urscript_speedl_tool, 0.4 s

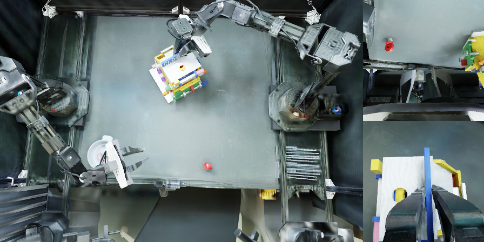R -9 822 386, -61 70 -38, -51 1 86, 7. L -121 888 54, 71 62 32, -39 -3 92, 22. Camera 1064, 1 98 19, 100 -1 0

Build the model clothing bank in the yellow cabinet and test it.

speedl(in_tool([0.004, 0.007, 0.000, -0.01, 0.01, -0.02]), a=5) # right
rq_move(255) # right
speedl(in_tool([0.000, 0.000, 0.000, 0.00, 0.00, 0.00]), a=5) # left
rq_move(166) # left
